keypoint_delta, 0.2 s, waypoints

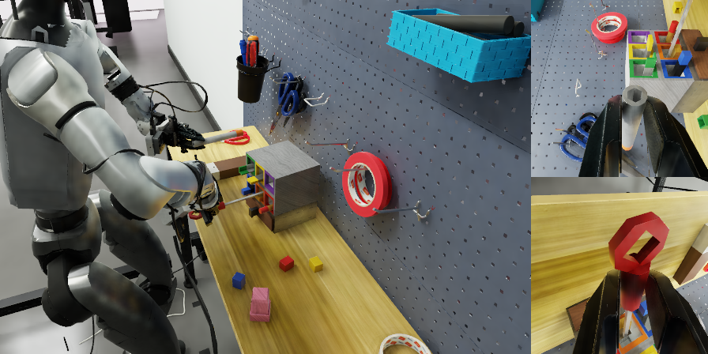R -113 535 696, 3 83 56, -43 -49 76, 17. L -147 455 844, 83 0 -56, -1 100 -2, 15. Camera 605, 0 55 84, 100 0 0

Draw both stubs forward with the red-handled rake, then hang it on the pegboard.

R498501500493491512507507487 L500500500500486501500515500
